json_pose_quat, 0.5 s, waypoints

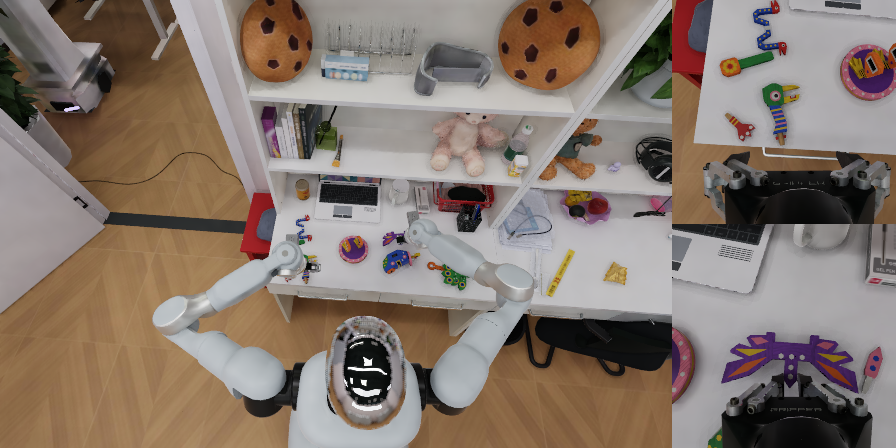R 618 -225 50, 34 9 -94, 16 -99 -3, 16. L 435 178 173, 26 -7 -96, -2 -100 7, 102. Camera -86 42 1442, 49 1 -87, 0 -100 -1
{"right": {"position": [0.618, -0.225, 0.050], "rotation": [0.030, -0.981, -0.078, -0.176], "gripper": 0.016}, "left": {"position": [0.435, 0.178, 0.173], "rotation": [0.036, 0.990, -0.005, 0.133], "gripper": 0.102}}

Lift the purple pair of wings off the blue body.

{"right": {"position": [0.630, -0.223, 0.026], "rotation": [0.019, -0.981, -0.093, -0.171], "gripper": 0.000}, "left": {"position": [0.435, 0.179, 0.174], "rotation": [0.035, 0.990, -0.005, 0.133]}}
